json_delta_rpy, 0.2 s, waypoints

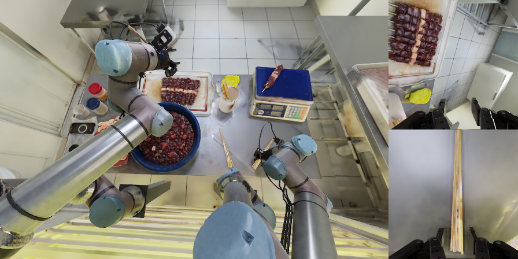R 233 -404 28, -13 11 -99, -62 -79 0, 44. L 622 56 368, 69 -34 -64, 73 26 64, 44. Camera 166 -49 812, 30 3 -95, 4 -100 -2

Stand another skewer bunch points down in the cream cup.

{"right": {"position": {"x": -1.9, "y": -0.8, "z": -13.5}, "rotation": {"roll": 0.0, "pitch": 0.0, "yaw": 0.3}, "grip": 0.51}, "left": {"position": {"x": -0.1, "y": 0.0, "z": -0.2}, "rotation": {"roll": 0.0, "pitch": 0.0, "yaw": 0.1}, "grip": 0.50}}
